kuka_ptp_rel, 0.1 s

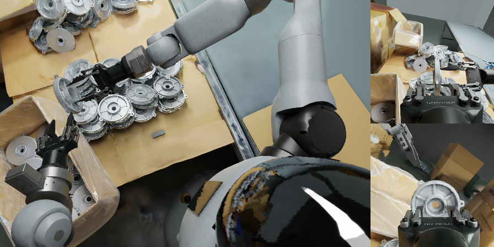R joints -141 -41 78 105 54 18 6, 556 -10 330, 51 83 -23, 77 -33 55, 48. L joints 23 -24 13 -132 -107 32 -35, 495 64 381, 70 -55 -44, -52 -83 21, 51. Camera 105 37 1026, 19 -24 -95, -79 -62 0

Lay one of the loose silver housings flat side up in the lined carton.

R: PTP_REL {A1 0.11, A2 0.08, A3 -0.05, A4 0.14, A5 -0.04, A6 -0.32, A7 0.06}
R: GRIP(32.9)
L: GRIP(50.8)
